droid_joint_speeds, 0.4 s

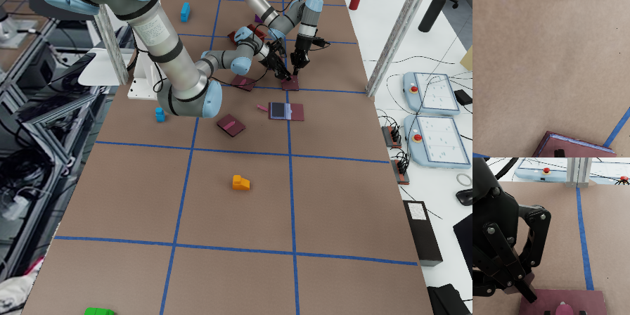R joints 23 -36 62 -59 60 69, 600 28 45, 73 3 -68, 3 -100 0, 31. L joints -47 -152 -31 -147 -140 -99, 640 71 32, -14 -42 -90, 48 -82 31, 0. Camera 407 -1153 1001, -2 59 -81, 100 6 1

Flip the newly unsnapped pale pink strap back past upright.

[0.12, 0.07, -0.01, -0.17, 0.41, -0.03, 0.64, -0.05, 0.07, -0.17, 0.13, -0.04, 0.04, 1.00]
